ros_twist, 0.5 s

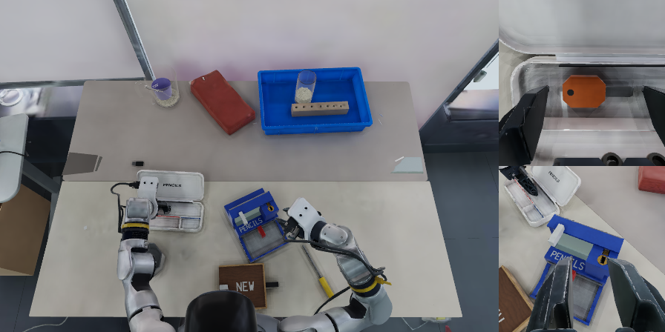R 276 -141 213, 55 63 -55, 75 -66 0, 24. L 388 217 14, 31 -3 -95, -12 -99 -1, 72. Camera 36 -45 1039, 42 -3 -91, -7 -100 0

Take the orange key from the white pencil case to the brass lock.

right_twist: {linear: {x: 0.000, y: 0.000, z: 0.000}, angular: {x: 0.00, y: 0.00, z: 0.00}}
right_gripper: {position: 0.024}
left_twist: {linear: {x: -0.001, y: -0.003, z: 0.008}, angular: {x: 0.01, y: 0.00, z: 0.01}}
left_gripper: {position: 0.044}
